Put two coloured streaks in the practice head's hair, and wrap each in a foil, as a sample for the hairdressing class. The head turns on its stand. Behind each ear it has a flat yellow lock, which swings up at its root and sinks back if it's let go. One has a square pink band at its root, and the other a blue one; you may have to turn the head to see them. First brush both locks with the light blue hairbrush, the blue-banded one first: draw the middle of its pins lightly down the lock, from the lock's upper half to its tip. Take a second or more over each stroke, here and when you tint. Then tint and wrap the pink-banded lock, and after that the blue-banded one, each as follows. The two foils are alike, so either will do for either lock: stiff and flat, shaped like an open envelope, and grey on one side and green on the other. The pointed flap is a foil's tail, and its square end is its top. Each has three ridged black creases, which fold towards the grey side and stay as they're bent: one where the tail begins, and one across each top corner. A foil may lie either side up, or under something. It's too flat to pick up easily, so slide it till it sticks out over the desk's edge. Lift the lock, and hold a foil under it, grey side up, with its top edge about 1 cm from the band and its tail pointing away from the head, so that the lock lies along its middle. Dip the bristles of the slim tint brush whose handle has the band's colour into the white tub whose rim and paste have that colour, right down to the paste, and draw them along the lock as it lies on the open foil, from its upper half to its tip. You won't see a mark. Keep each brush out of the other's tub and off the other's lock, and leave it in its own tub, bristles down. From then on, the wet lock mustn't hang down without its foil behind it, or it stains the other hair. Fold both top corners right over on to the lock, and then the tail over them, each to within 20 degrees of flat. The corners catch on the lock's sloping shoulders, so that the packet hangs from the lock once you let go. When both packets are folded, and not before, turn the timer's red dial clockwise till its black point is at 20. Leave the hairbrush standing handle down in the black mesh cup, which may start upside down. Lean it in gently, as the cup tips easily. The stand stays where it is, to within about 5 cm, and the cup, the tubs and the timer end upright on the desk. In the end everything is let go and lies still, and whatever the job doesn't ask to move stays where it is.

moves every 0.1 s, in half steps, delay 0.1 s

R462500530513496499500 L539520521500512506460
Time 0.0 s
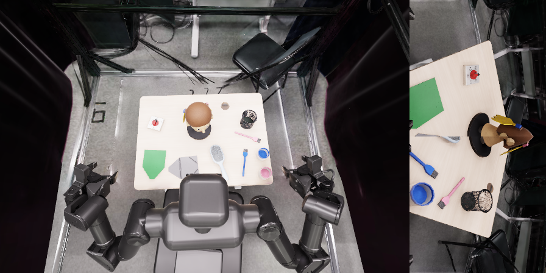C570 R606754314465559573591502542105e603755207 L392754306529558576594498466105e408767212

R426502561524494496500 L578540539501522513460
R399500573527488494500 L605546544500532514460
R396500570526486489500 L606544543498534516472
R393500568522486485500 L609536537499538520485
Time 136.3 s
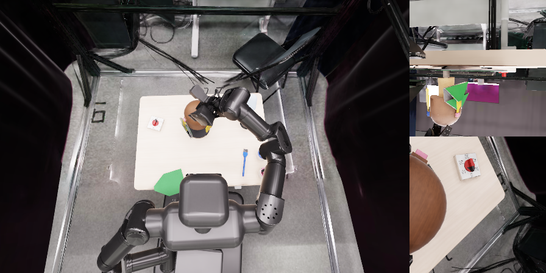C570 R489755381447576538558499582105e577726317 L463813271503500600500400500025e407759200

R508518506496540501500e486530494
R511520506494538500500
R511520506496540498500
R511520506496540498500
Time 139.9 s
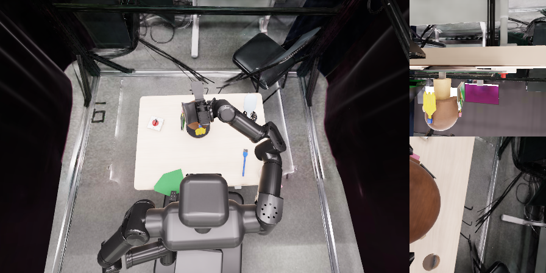C570 R494747384486577562597500523101e573727318 L462813280503500600500400500020e405761204

L501498501500500500486
hold
hold
hold
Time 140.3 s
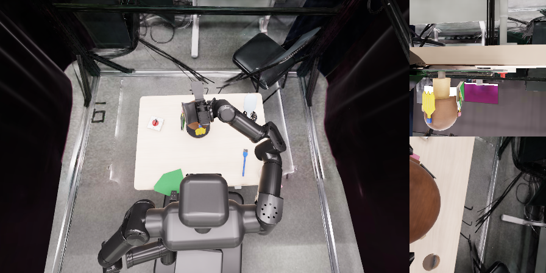C570 R494747384486577562597500523101e574727318 L462813280502500600500400500002e405761204

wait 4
R506488495500476494490 L499478490
R512474492499452487490 L501458480
R527462499502448484479 L502438476
R527460499503448486485e522424506 L502424479
R526464495506450486490e521434502 L499426493504498513499
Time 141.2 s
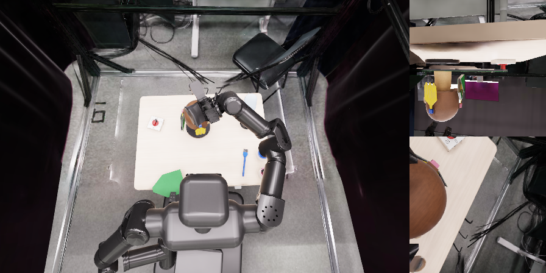C570 R494743381471579554583494555085e576719319 L462803277503500600501400500002e403758203

R527466494510452485500 L497434506511496526499e512492478
R522470485513452485500 L497446520516496537499e525502477
R518468481515452486500 L488462525517494550499
R515472475517450486500e560448479 L488466531520496553499
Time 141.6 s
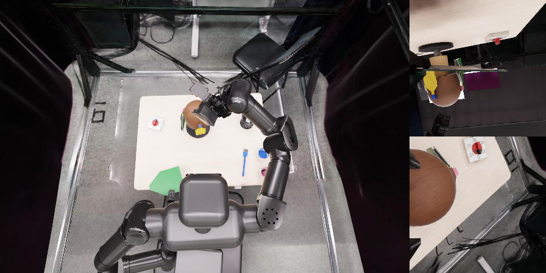C570 R498738378461580546557482580079e581710318 L461789280501492600523403492002e405756199

R518476469522446482500e582426467 L489466532522496553499e531492466
R525482465528444477500e585426459 L486468532524496554499e537484452
R528490463529444475500e576442456 L481474532522494556499
R524498464529450475500 L482472533522494556499
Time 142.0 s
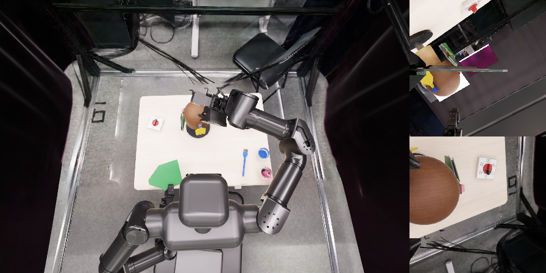C570 R500734372452578541521465591079e593700313 L460780286505476597557421477002e410756194

R521502467529454478500 L485472533524496554499
R517508465530456477500 L483474535524496554499
R518512467529458475500 L483474535525496553499e525502485
R512518464530458474500 L485476533525496553499e524506491
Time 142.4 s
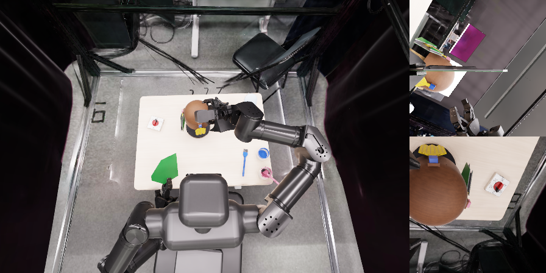C570 R503734365450577541483445582079e603694306 L459774293516462591583454467002e414756192

R512520469532460473500 L483478535525496553499
R508528468531462471500 L483480535528496553499
R508530471531462471500e516504488 L486482535530496552499
R507536472531464468500e512506492 L486486535528498550499
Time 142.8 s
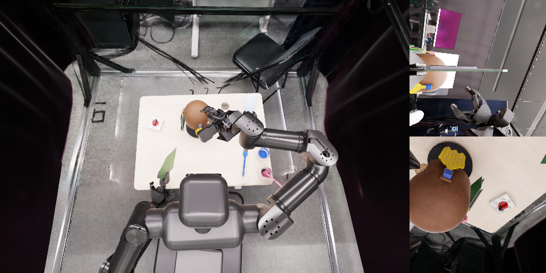C570 R505738358453576546445435552079e608692302 L457768300533453582593501463002e417760194

R504540475531466468500 L488486536530498552499
R499546476528466465500 L489488535531498550499e513532529
R499548479529468464500 L486488535531496548499e515534533
R498554483528470463500 L486492535532496549499
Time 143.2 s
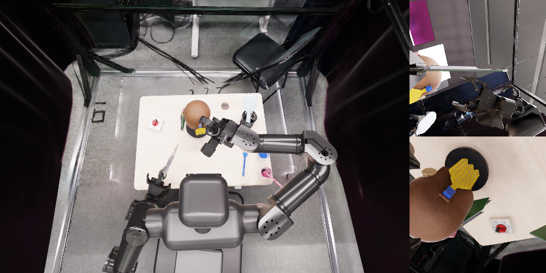C570 R505746355459575552423441525079e608691302 L457766306549451572586537466002e418765199

R496558484525470460500 L489494535532496549499
R492560491525472460500 L489496535534496548499
R490562495522476460500e451500535 L489498532534496548499
R492564497520480460500e442506538 L488502534535494546499
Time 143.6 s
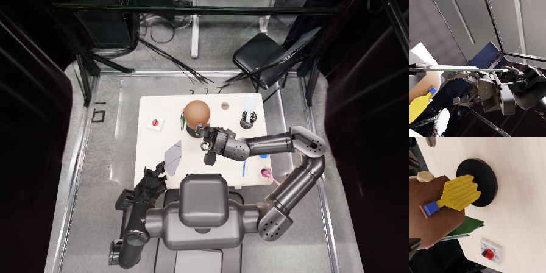C570 R503757352469574559407464497079e600688306 L457765312566456561567572481002e419771209

R490566501520480462500 L489506535535494546499
R491566503521480461500 L489508535535492544499
R493566504520482460500 L488508534538490544499e510522554
R494540503511490476500 L490512534537490542499e513518551
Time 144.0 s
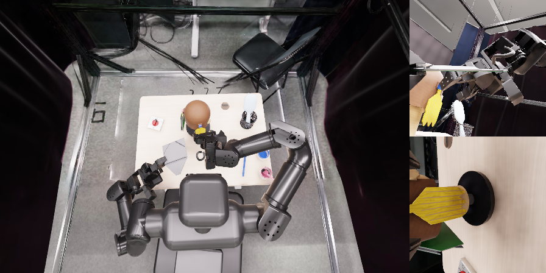C570 R501771352482571568403497477079e587688314 L456768319578467552535593508002e424778222

R499514501502496493500 L492510529537492542499
R503500506 L493512528536490538499
R503498506 L492510529534488536499e510504507
R503498506 L498514524533488538499e474488472
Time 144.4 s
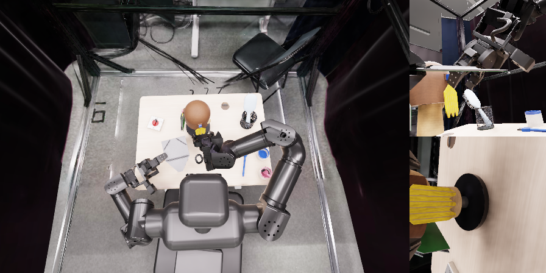C570 R500773352483571568403500475079e582688315 L456772324583476550509595530002e428781229

R501498504 L505520517531490536499
R501498504 L510514505518498519499
R501498504 L507504499504502504499e488494490
R501498504 Le492496494
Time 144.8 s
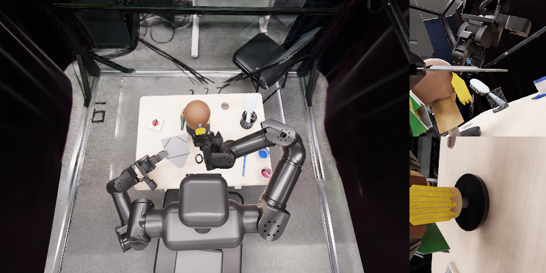C570 R501773352483571568403500475079e582688315 L456774327584484551489588546002e424779225

R501498504
R501498504
hold
hold
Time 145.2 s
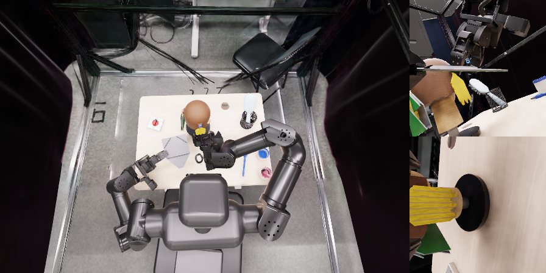C570 R501773353483571568403500476079e582689316 L456775327584484551489588546002e423779225

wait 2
R494520517501504501495
R488538536501506501495
R489540529500504500494
R494528520
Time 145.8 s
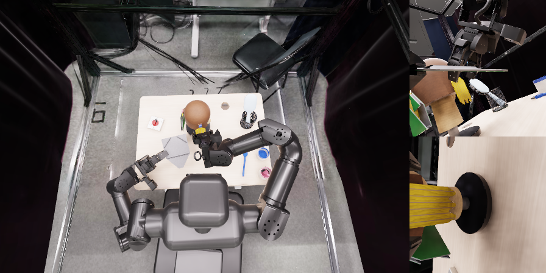C570 R499777357484570569402500478074e580691317 L456775327584484551489588545002e423779225

R494520514
R495516513
R497510506499500499495
R500506500499500499495
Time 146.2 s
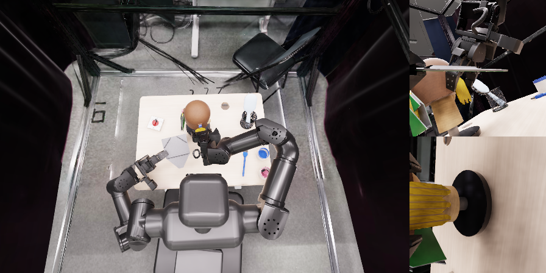C570 R499780361485570569402500479071e578693318 L456775327584484551489588545002e423779225

R499502499500500500494
R499500499500500500494
R499500499500500500494
R499500499500500500494
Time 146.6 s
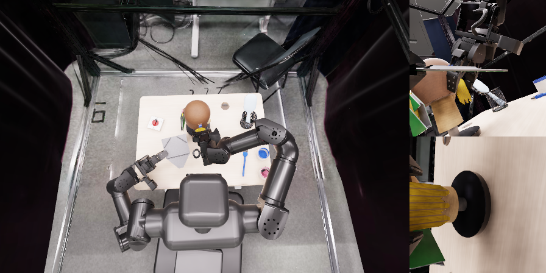C570 R499781361485571569402500479064e577694318 L456775327584484551489588545002e423779225

R497500497500500500494
R499502499500500500494
R500502500500500500494
R501502499500500500494
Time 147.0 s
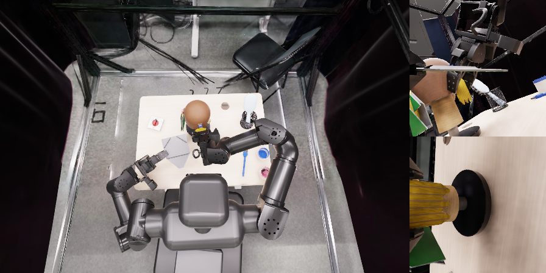C570 R498781361485570569402500479058e577694318 L456775327584484551489588545002e423779225

R501502499500500500494
R501502499500500500495
R501502499500500500495
R501502499500500500507
hold
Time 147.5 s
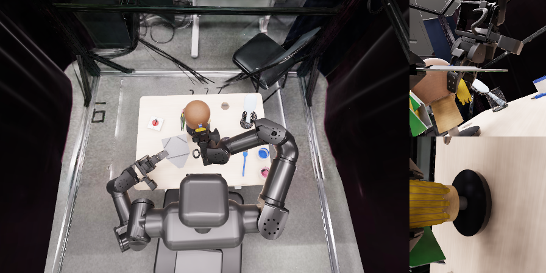C570 R498780361485570570402500479057e577693318 L456775327584484551489588545002e423779225

hold
hold
R503502486482500495500 L499500499
R507502472464500490500
R508496471459498489500 L499500499e474488486
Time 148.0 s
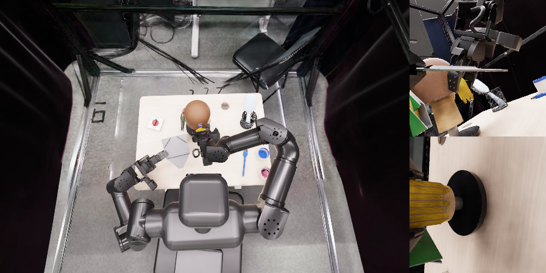C570 R499781358487577562402500479057e578692318 L456775327584484551489589545002e422779224

R502482479462498492500 L497500497e468484483
R502480479462500492500 L499506496
R501478480462500492500 L500504497
R499474482462500492500e487502504 L506502500
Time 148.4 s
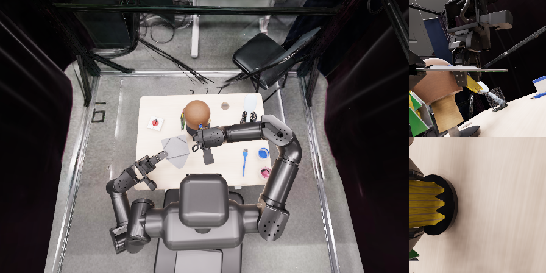C570 R501780351493593535402501478056e577687317 L455775327584484551489588545002e419777223

R499474484462500492500e483510508 L513504502
R496472487462502495500 L531510507e497498497
R496472490462502495500 L548512510e500498497
R496472493463500493500 L563516509
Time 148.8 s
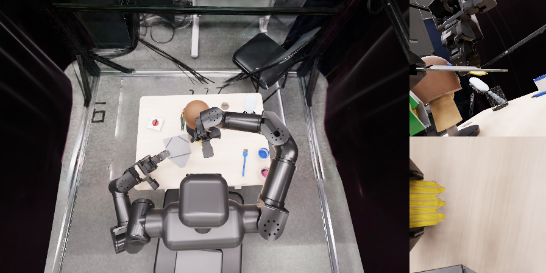C570 R503775345501600502402501478056e572689318 L461777328584484552489588545002e420777223

R496472496466500493500 L569516512
R494474500470502495500e467542512 L572514515
R493476501472502496500e470550512 L572514515e504504507
R490486504484502501500 L566510515e494500508
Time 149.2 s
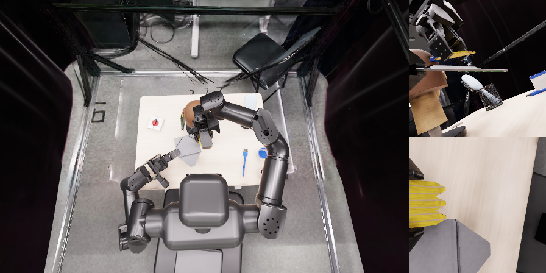C570 R503771343507598480403502477056e566694320 L473780331584484552489588545002e424779223

R491496508 L563510509
R496496507 L555500512
R497496506 L549490514e499504517
R496494504 L541484514e488500517
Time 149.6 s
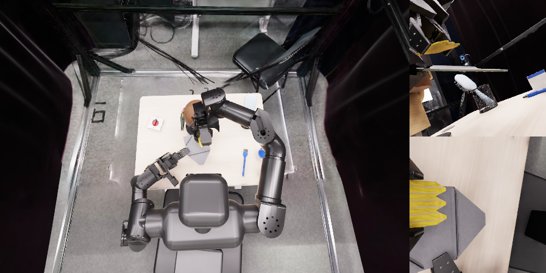C570 R503770343506597475403500478056e564697321 L485782334584484552489589545002e426780225

R496494504 L536484510
R497494506e504510502 L527482508
R497494506e506512500 L517480509
R493496504 L508480506e478496512
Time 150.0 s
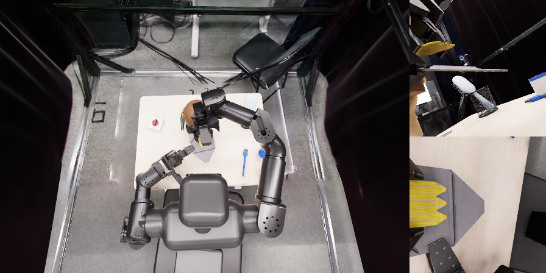C570 R503770343506597475403501478056e565698321 L491779336584484552489589545002e425780228

R496496504 L503478506e471492510
R496496504 L501482504
R496494504 L501480504
R496494504 L501486501
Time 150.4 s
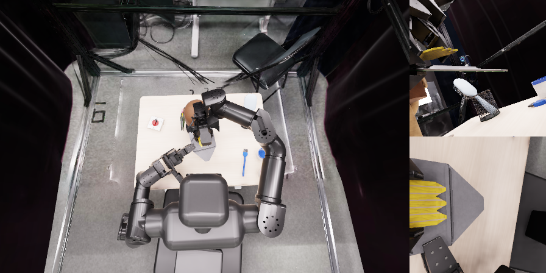C570 R503770343506597475403501478056e565699321 L491776337584484552489589545002e422780230

R496496504 L499492501
R496496504 L499496501
R496494504
R496494504
R496494504
R496494504
R496496504
R496496504
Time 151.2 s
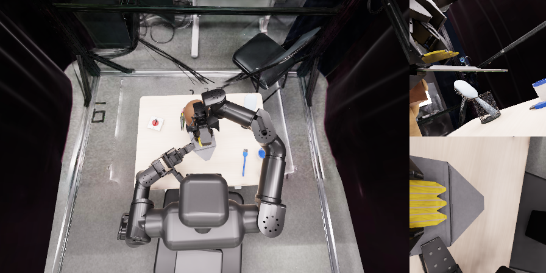C570 R503770343506597475403501478056e565699321 L491775337584484551489589545002e422780230

R497496503501502501514
R497496503501502501512
R499496501500500500508
hold
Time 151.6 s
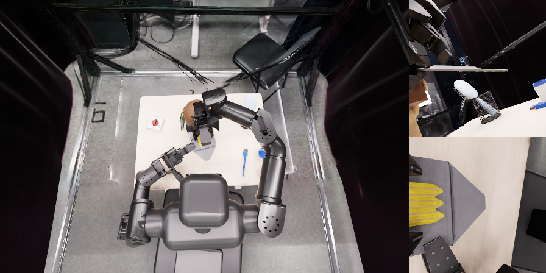C570 R503770343506597476402500479067e565699321 L491775337584484551489588545002e422780230

hold
hold
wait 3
R497480506
R495460510
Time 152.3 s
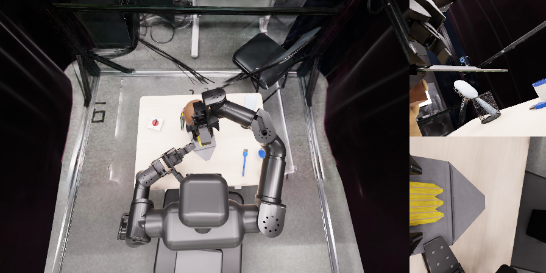C570 R502768343506597475402501478067e564698321 L491775337584484551489588545002e422780230

R495448515
R495448515
R498470510
R498490504
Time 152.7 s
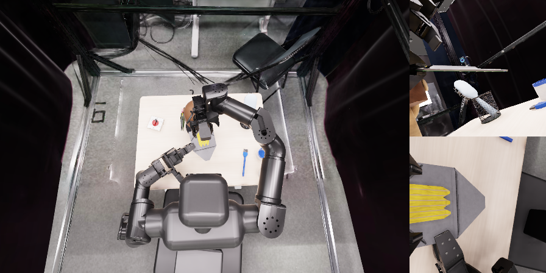C570 R502760346506597475402500478067e564695321 L491775337584484551489588545002e422780230

hold
hold
R534486484506504500500 L502492496490502498499
R569474468511508500500 L503484492479502495499
R586472463513508499463 L503476492475502494499
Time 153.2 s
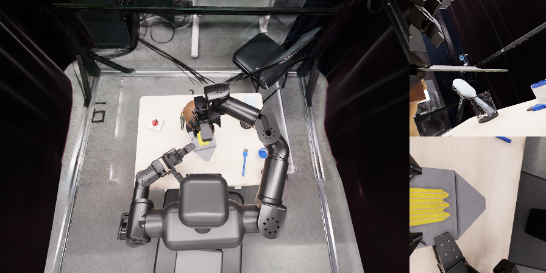C570 R508757343504598479402501482067e572691318 L492773337585487552491592538002e422780230

R583480460511506500463 L503478492473502495499e486494500
R580494460511506500474 L503478494475500494499e480492499
R579504461511508500491 L504480493475500494499
R578510460508508500500e595512452 L506482492476502495499
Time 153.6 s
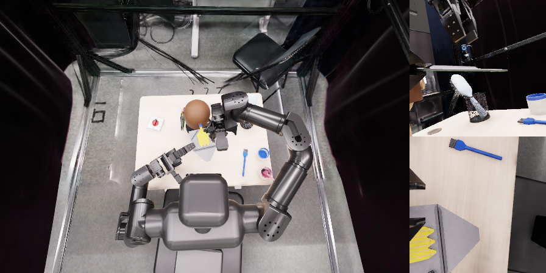C570 R522756337503599486401502487032e591685311 L492769336584493553495598522002e420779230

R578510460508508500500e591522448 L503482494478502494499
R573512458510508502500 L504480496478500494499
R572512460510508502500 L504480496478500494499
R572512460510508502500 L504488496487500495499
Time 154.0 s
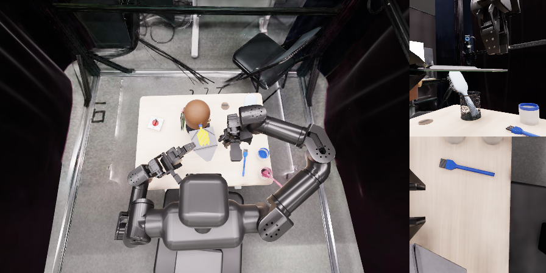C570 R540758329503600494400502494031e610689298 L492764335584499554500600502002e419779230

R573514461510508502500 L503498497
R545508474506506500500e544528453 L503502497e492496500
R512502489e515516486 Le492496500
R497502497
